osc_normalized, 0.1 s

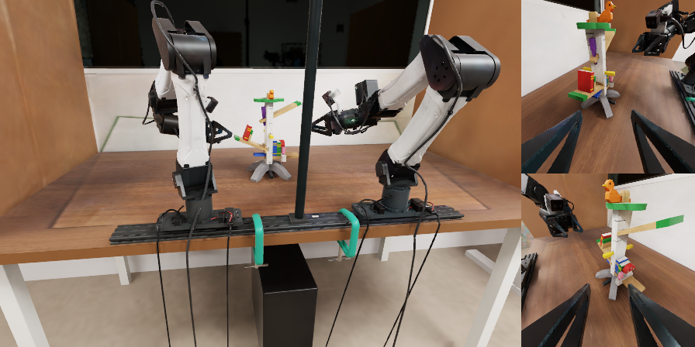R 270 -102 203, 47 84 -25, 87 -49 1, 50. L 273 188 190, 41 -88 -25, -91 -42 0, 66. Camera -597 174 378, 93 -11 -36, -12 -99 0

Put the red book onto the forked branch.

done
